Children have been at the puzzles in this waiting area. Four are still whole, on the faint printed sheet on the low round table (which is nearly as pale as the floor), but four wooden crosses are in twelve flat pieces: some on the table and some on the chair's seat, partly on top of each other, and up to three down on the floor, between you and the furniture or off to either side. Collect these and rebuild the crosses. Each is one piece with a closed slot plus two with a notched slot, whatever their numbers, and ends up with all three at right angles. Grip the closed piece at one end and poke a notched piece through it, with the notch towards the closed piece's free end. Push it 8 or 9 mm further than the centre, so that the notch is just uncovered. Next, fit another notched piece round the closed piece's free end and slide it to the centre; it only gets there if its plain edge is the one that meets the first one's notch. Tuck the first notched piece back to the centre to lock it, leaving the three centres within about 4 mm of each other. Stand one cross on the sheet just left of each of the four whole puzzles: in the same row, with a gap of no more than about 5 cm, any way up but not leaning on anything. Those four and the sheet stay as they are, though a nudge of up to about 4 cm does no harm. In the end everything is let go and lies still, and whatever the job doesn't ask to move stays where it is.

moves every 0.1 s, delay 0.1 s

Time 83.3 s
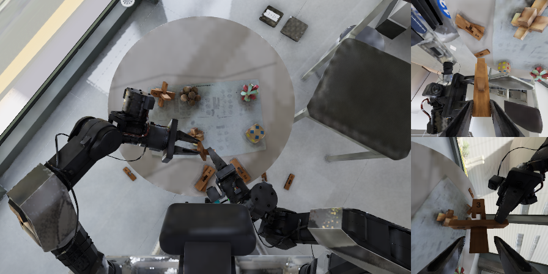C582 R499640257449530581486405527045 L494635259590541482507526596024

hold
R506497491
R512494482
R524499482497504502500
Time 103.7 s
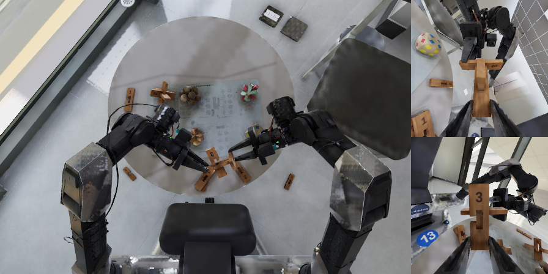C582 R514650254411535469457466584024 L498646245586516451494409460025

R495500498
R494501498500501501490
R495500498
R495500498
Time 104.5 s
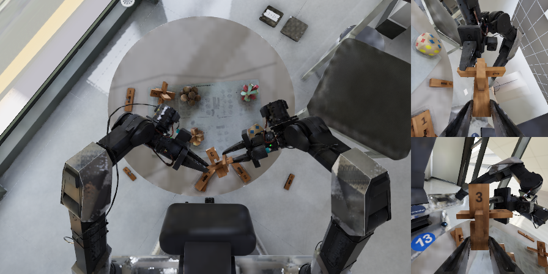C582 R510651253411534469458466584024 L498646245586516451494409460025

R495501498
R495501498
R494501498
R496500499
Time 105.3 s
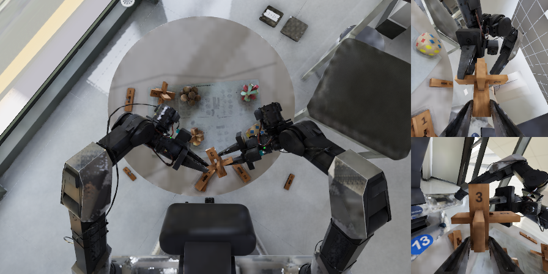C582 R506652251411534469458466584024 L498646245586516451494409460025

R494500498
R495500498
R497500500
hold
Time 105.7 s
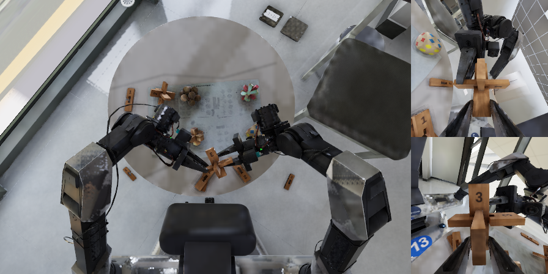C582 R505652251411534470458466584024 L498646244586516451494408460025

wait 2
R499500500501500501540
R500499500501501501540
R501499502504498501540
R502497504508495501540
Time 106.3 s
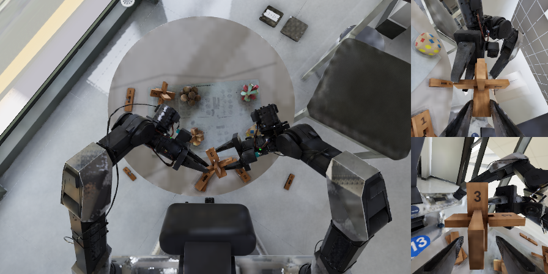C582 R504652251411534470458463583065 L498646245586516451494409460025

R500498508510494501529
R500501508510494501516
R500502508509494501500
R500501508509494501500
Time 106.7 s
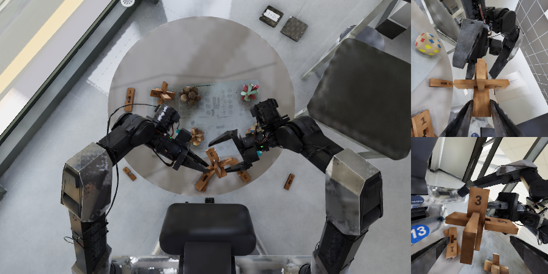C582 R504649253413537467452450572093 L498646245586516451494409460025

R499497503505497500500
R499493497
R499488493
R500485493
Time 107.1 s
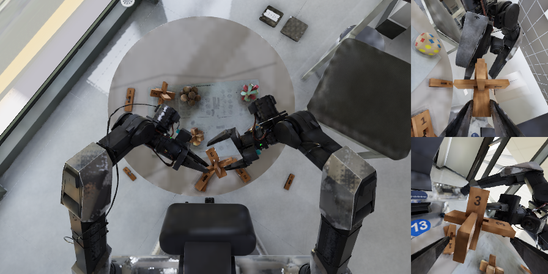C582 R504648253414538465449448569093 L498646245586516451494409460025

R502490493
R503498494
R505502494
R505503494
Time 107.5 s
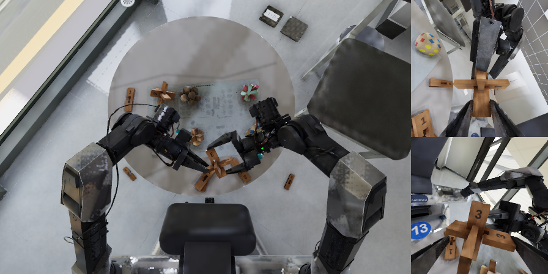C582 R504646250414538466449447568093 L498646245586516451494409460025

R504501496
R504501495
R504502494
R504502496
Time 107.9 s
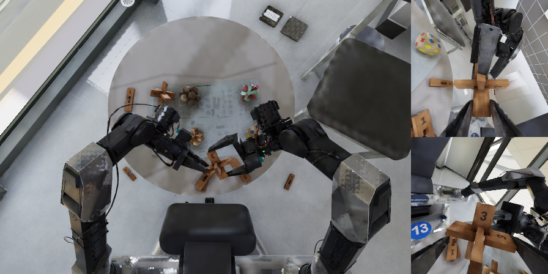C582 R505646248414538466450447568093 L498646244586516451494409460025

R503501498
R502501499
R502501499
R502501500
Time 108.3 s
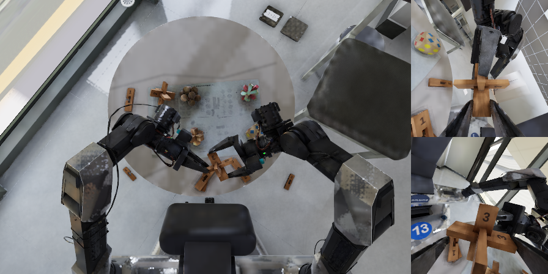C582 R505646248414538466450447568094 L499646244585515450494408460025

R502501500
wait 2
R501499503
R501497507
R510496510
R518495513
R524496514499505499500
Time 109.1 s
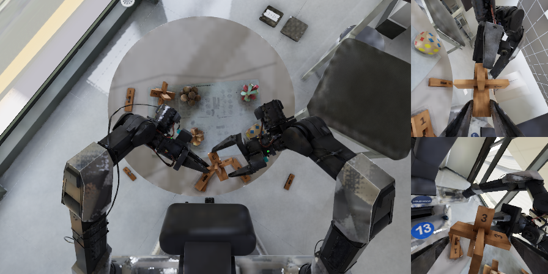C582 R509644249415538465449447568094 L499646244586515451494408460025

R524497514497510498500
R521500509495515496500 L493499504499497504490
R518500506495518495500 L485498509498493508490
R516500499496518496460 L480495512498491510490
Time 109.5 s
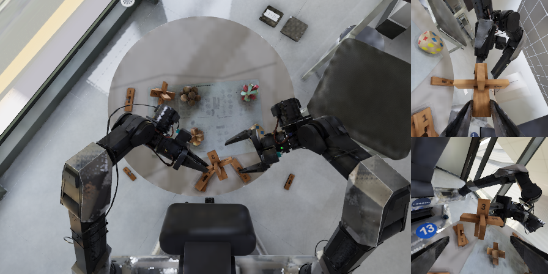C582 R517646253411540477459458581094 L497647246586519453500407463025

R515502497496518496460 L478492513498491510490
R513504495495518495465 L478492513499491511490
R511505495495518495484 L478494512498491511490
R509506493496518496494 L478495512498491510490
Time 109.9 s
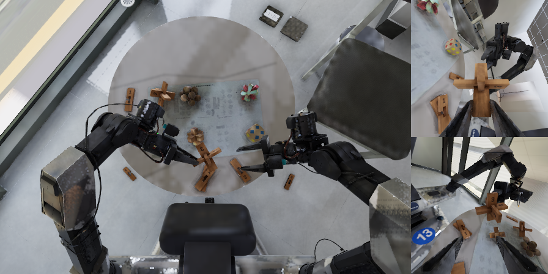C582 R522649251411546495479469593047 L489646251588531463519407467025

R508507492496517496500 L478498512498491511490
R507507491495517496500 L478500512498492511490
R505507492495517496500 L479500512498492511490
R504507491495516496500 L479503513498491511490
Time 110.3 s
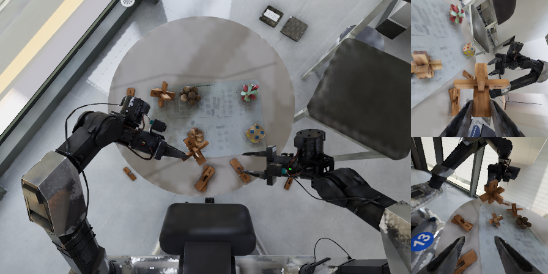C582 R525654249417553514503479598046 L481647255585543471537411474025

R504507491495516497500 L479504512498491511490
R503507491494517497500 L479505512497491511490
R503508491494517496500 L480506512497491511490
R501508491495516496500 L481509512498491511490
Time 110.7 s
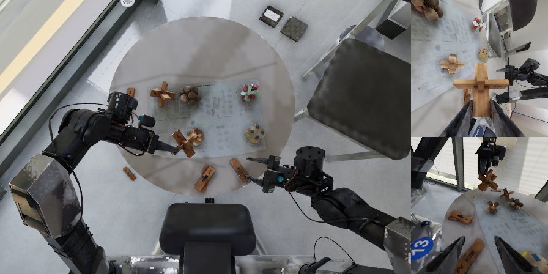C582 R527659246426561528526488596046 L473649260581555479553417483025

R501508491495516497500 L481510511498492511490
R501509491494516497500 L482512510497492511490
R501510491494516497500 L483513510497491511490
R500510491494516497500 L485516509497491511490
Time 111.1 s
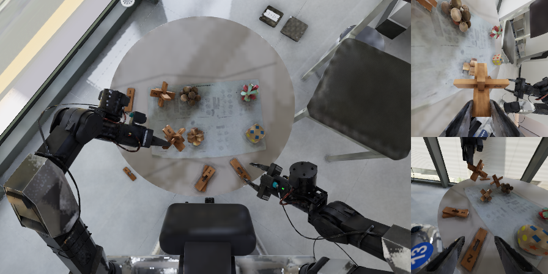C582 R529664243439569539549494587046 L466654264573567486567426493025

R500510491493516497500 L487518508497492511490
R499511492493516497500 L490521505497492510490
R499512493493516496500 L492523503497492510490
R498513493493514496500 L495522500497495507490
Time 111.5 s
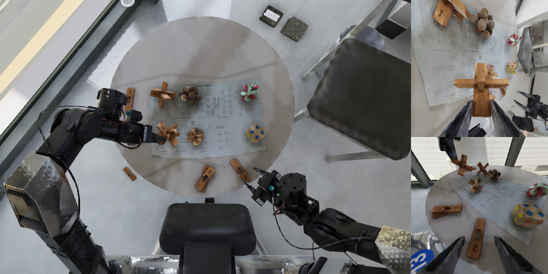C582 R531668240455576546570498572046 L462662267563577492577437504025

R497512495495512497500 L499518499
R497510497496509498500 L500516499
R497510498497505499500 L500512498
R497509500499503499500 L500509499
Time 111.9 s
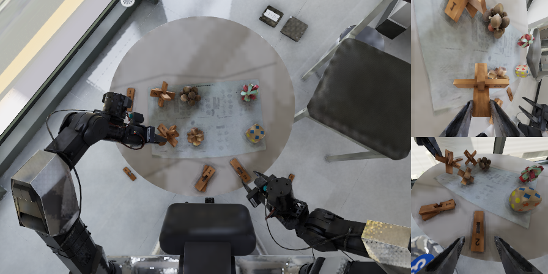C582 R531673238464581546579500562046 L462667267562578493578438506025

R498509500 L500506499
R498508500499502500500 L500506499
R498508500 L500506499
R498508501 L500505500
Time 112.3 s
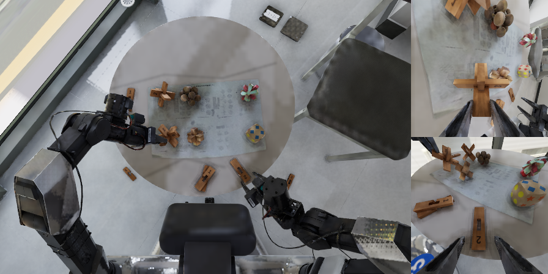C582 R531675238465582546580500560046 L462668267562578493578438506025

R499508501499502500500 L500505499
R499505501 L499504499
R498501502 L499502499
R498499502
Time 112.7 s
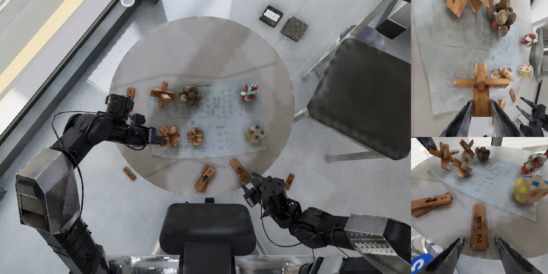C582 R531678237466582545580500559046 L462669267562578493579438506025

R498499502
R498499502
hold
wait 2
L500501500500500500526
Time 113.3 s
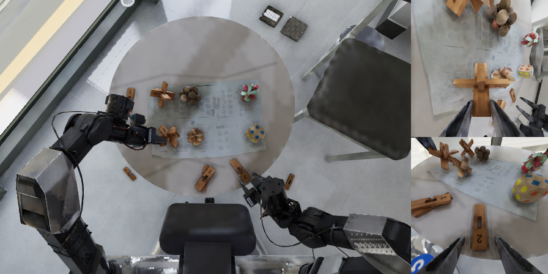C582 R531678238466582546581500559046 L462669267562578492579438506025

L500500500500500500526
L500500500500500500522
L500500500500500500505
hold
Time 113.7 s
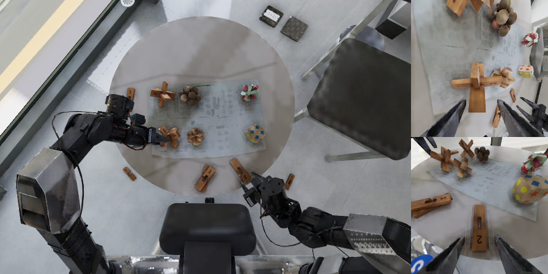C582 R531678238466582546581500559046 L462669267562578492579438506049

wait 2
L495491501
L490482501
L495475495505503503500
L501473487510506506500
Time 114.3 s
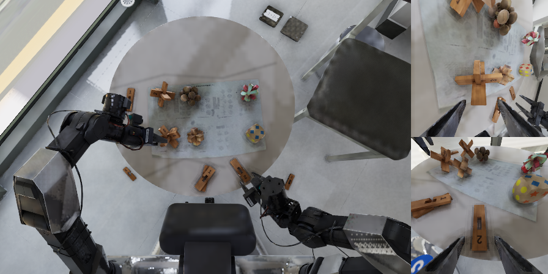C582 R531678238466582546581500559046 L459666267559580492580441505049

L515478477514509507500
L524485471515511507500
L520489478509508502500
L521492478509508502500
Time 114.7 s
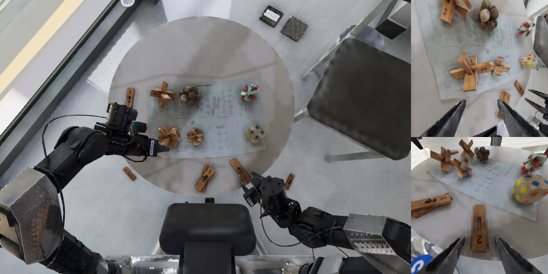C582 R531678238466582546581500559046 L464662258551586498585449486049

L522498477513509506500
L520497477508508504500
L522496478508508503500
L524501478512509506500
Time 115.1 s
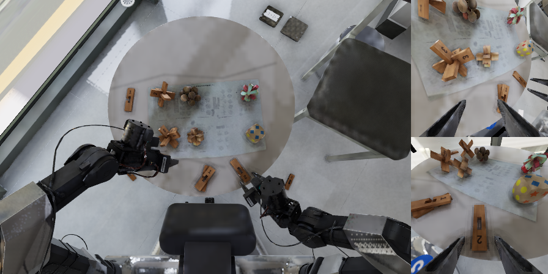C582 R531678238466582546581500559046 L470663253543590508588461472049

L521500478507508503500
L522501477507509503500
L523503478512509507500
L520502478507508504500
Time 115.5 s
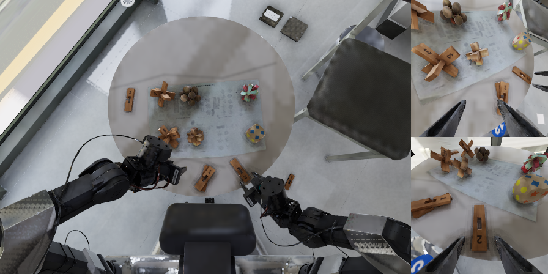C582 R531678238466582546581500559046 L477664246535592517587474459049

L523504476507509503500
L523507477511509506500
L520507478506509505500
L519509479505509505500
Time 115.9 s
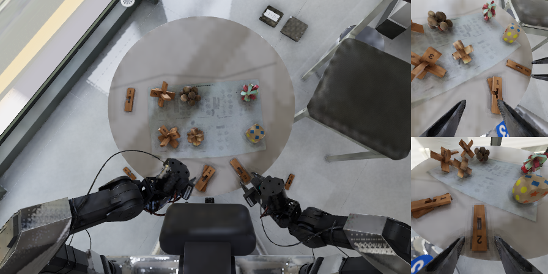C582 R531678238466582546581500559046 L484666238532592524583484447049

L516510484508507505500
L517511481507508505500
L513509484504506504500
L509509489502504502500
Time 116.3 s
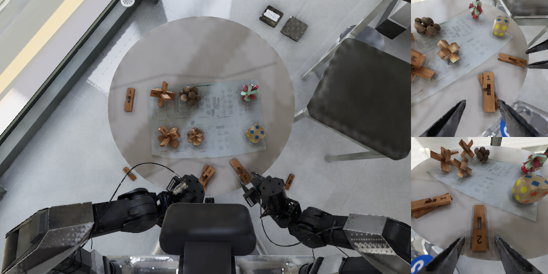C582 R531678238466582546581500559046 L489669234528591531580495441049

L505510494501502501500
L502511496501502501500
L502510497
L501509497501501502500
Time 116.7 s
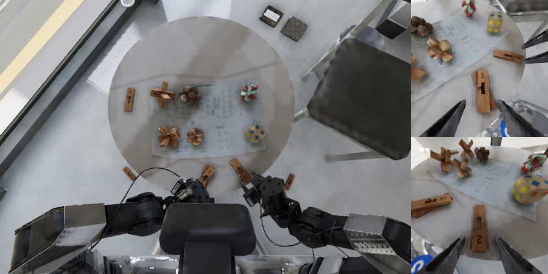C582 R531678238466582546581500559046 L490672232529590531579496438049

L501509497
L501509497
L501507498
L500503499
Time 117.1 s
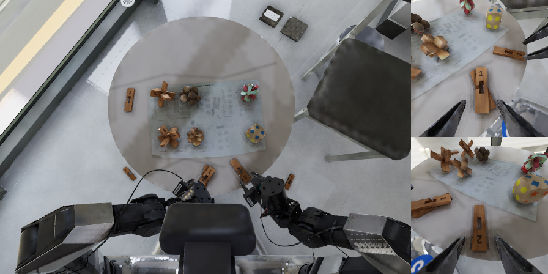C582 R531678238466582546581500559046 L491675231528591532578498438049

hold
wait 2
R499504500 L499506498
R498507501 L499509497
R498509500 L499511496
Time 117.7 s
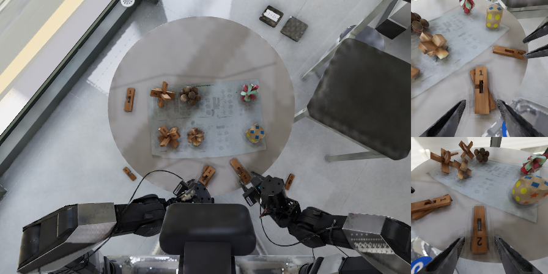C582 R530678239466581547581500558046 L491677231528590532578498438049

R500508499 L500508497
R500508498 L500507498
R501508498 L500507499
R501509498 L499509499
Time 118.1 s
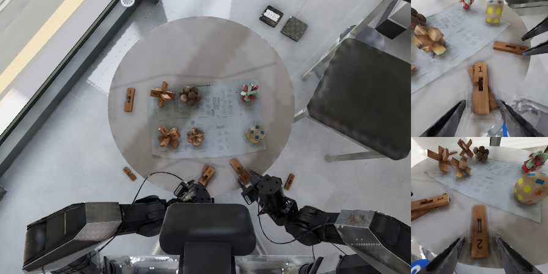C582 R529680239466582547581501558046 L491679230528590532578498438049

R501508499 L499509499
R501506499 L500506499
R501503498500498500460 L500503499500500500460
R501502498500498500460 L501501500500500499460
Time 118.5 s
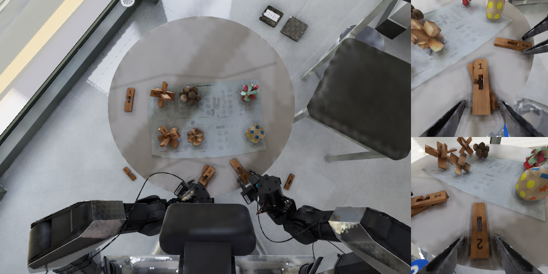C582 R529682239466582546581501559032 L490682230527591532578498438037

R501501499500499500468 L500501500500500500464
R501501499500500499476 L500500500500500500476
R501501499499500499476 L500500500500500500477
R500501499499500500476 L500500500500500500477
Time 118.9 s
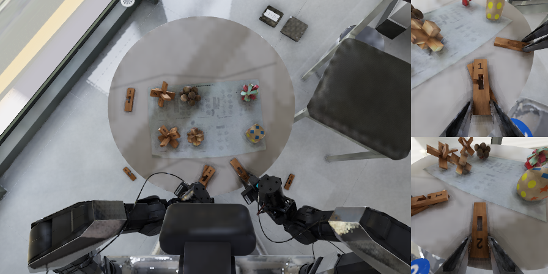C582 R530682239466582547581500559024 L491682230528590532578498438024

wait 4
R500489500 L500490500
R499479500 L500480500
R492469505496500508490 L497477504505503495490
R482462512493500516490 L498475511512506488490
R479462519492501518490 L490481514513506486490
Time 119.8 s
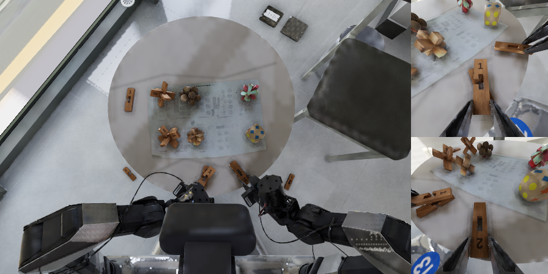C582 R526675238458582538579513560024 L491676231535586537574499433024

R479466521492502517490 L485486516512505487490
R488479515496502510490 L487492513508501492490
R487482514496501509490 L487495513508501492490
R481480513491500513490 L489496515511505489490
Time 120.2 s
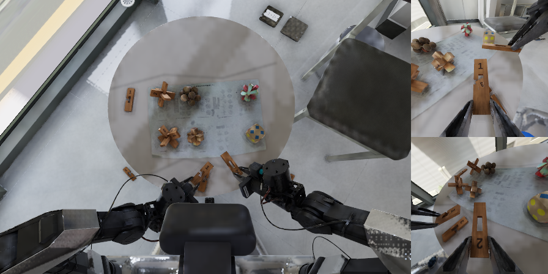C582 R520665243444577530575533557024 L488672236550575544569497427024

R485483515495501510490 L487500511507502494490
R485485515495501509490 L485500513508501494490
R480483513491500513490 L488498515511505490490
R485486514495501509490 L488502512507502495490
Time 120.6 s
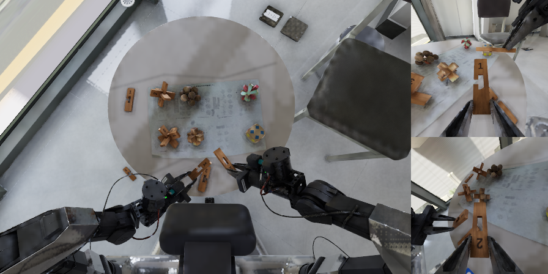C582 R512657248430568522567552553024 L485670241563559549563498422024

R486487514495501509490 L488504513506502496490
R482485511492500511490 L491500513509505492490
R484487513495501509490 L489502513507502494490
R487489512496500507490 L492504510505501497490
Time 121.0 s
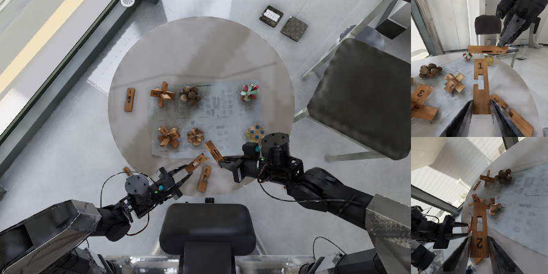C582 R506651253422559519560564548024 L482669246571548552559500419024

R488491509495500507490 L497499510506503495490
R489491510496501507490 L498498509506503495490
R491493507497500506490 L498500508505502497490
R494495505498500504490 L499501505502501498490
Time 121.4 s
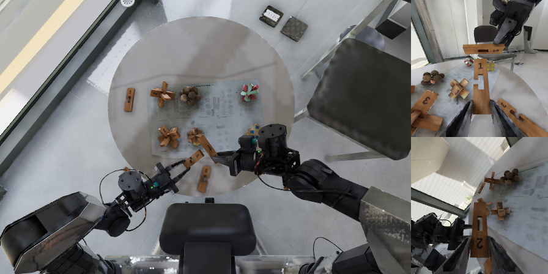C582 R502648255417554514554572543024 L481668250576538552556503417024

R497498504 L501500503
R499499502 L503497503
L505494504
L505492505
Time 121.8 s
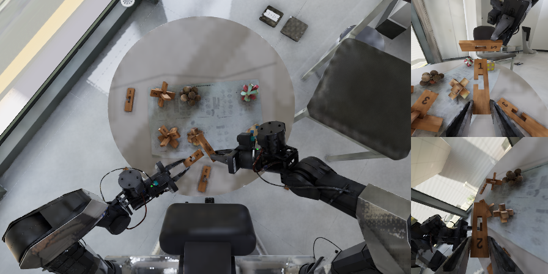C582 R502648256416553513553573543024 L482669250576540551555503417024

R500498501 L506490505
R500498501 L504492503
L503494502
L501496501
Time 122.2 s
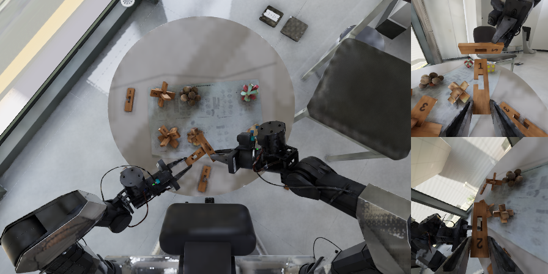C582 R501648256416552513553574543024 L483667251576539552555503417024

L501497501
L501497501
L501497501
L501497501
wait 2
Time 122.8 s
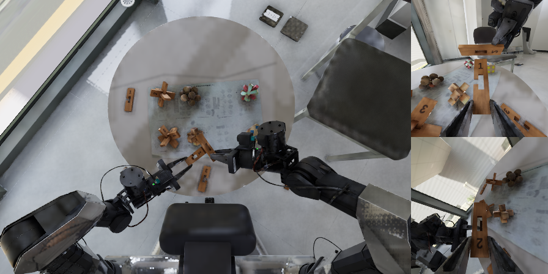C582 R501648256416552513553574543024 L483666251576538552555503417024

hold
hold
L500498498502500500490
L500497497
L501497498
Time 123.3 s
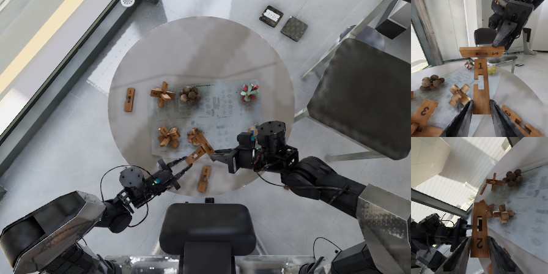C582 R501648256416552513553574543024 L483665252576537553556504417024

L502498499
L502497501
L503497502
L502497503
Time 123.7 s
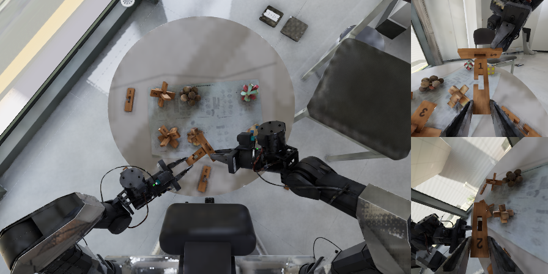C582 R501648256416552513553574543024 L484665251576538553556504417024

L501498501
L501499500
L501499501
hold
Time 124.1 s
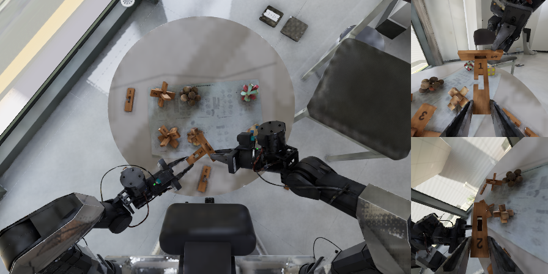C582 R501648256416552513553574543024 L484664252576538553556504417024

hold
hold
hold
L501498500
L502497501
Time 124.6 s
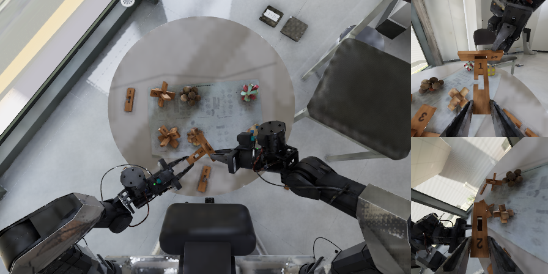C582 R501648256416552513553574543024 L485664252576538553555504417024

L502496502
L502497501
L501498501
hold
